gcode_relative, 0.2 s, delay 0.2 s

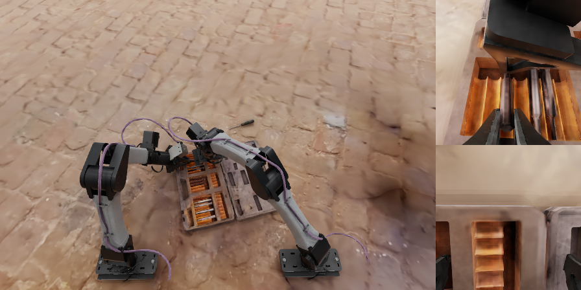R 421 28 33, 34 -2 -94, 23 -97 11, 90. L 397 132 39, 21 -81 -56, -97 -26 2, 11. Camera -121 0 933, 56 0 -83, -1 -100 0

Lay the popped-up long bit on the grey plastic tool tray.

T1 G91 G1 X-0.7 Y-11.7 Z10.2 A0.0 B0.5 C0.0 S89.6
T2 G91 G1 X-2.9 Y29.8 Z9.4 A0.4 B0.7 C-1.9 S6.2
